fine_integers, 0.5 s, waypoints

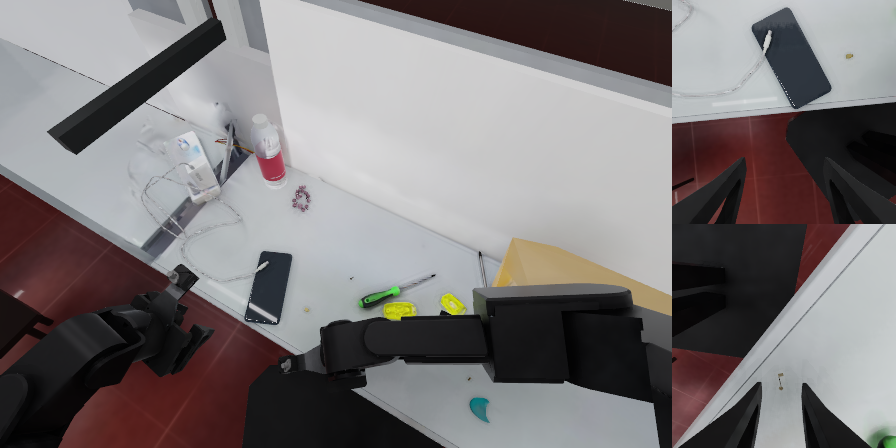R 272 11 22, 0 -1 -100, 99 14 0, 30. L 321 256 145, 35 -24 -90, -57 -82 -1, 61. Base. Camera 217 26 654, 49 -1 -87, -1 -100 1
27212,1093,2177,20560,23729,-88,3029,32061,25550,14469,28121,-8879,6311,6058,0,0,0

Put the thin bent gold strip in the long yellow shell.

27262,1337,1428,20641,23794,10,2990,32067,25549,14464,28123,-8876,6312,6030,0,0,-2
